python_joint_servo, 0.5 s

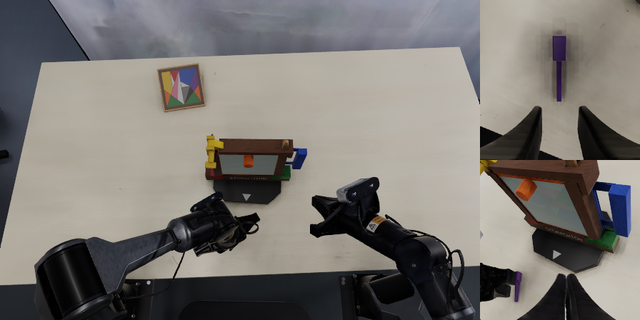R joints 16 41 -28 35 41 -19, 180 -157 224, 56 54 -63, 40 -84 -36, 0. L joints -57 96 -52 -4 48 -87, 134 40 66, 1 0 -100, 47 -88 0, 25. Camera 7 6 907, 37 0 -93, -3 -100 -1
right.servo_j([0.276, 0.713, -0.494, 0.619, 0.719, -0.326])
right.gripper.move(0.000)
left.servo_j([-0.988, 1.681, -0.902, -0.065, 0.836, -1.510])
left.gripper.move(0.025)

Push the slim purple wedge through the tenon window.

right.servo_j([0.276, 0.713, -0.494, 0.619, 0.720, -0.326])
left.servo_j([-0.999, 1.766, -0.830, -0.065, 0.668, -1.524])
